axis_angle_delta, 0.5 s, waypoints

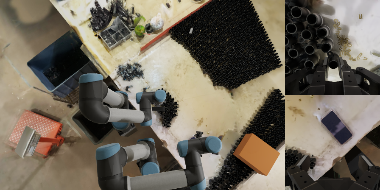R 324 -190 306, -2 -1 -100, -65 -76 2, 85. L 305 175 51, 0 1 -100, -83 55 0, 17. Camera 65 11 1457, 13 20 -97, 85 -53 0

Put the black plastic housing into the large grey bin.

right position: 0.0 0.0 0.0
left position: -1.4 4.7 5.1; rotation: -0.37 0.07 0.93 2.0; gripper: 0.0
